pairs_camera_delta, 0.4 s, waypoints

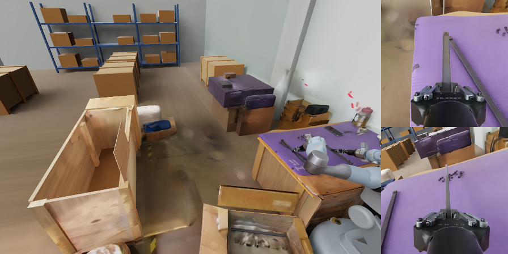R 1274 207 1578, -31 -1 95, 94 15 31, 11. L 909 216 1546, -2 35 94, 100 -5 4, 22. Camera 1718, 0 -85 -53

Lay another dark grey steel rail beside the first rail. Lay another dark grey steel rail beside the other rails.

R: position x=-77 y=-13 z=+7 rotation rx=-3.4 ry=-12.0 rz=+10.8 grip=-11 | L: position x=-133 y=+34 z=-65 rotation rx=+0.0 ry=-17.5 rz=-12.1 grip=-22
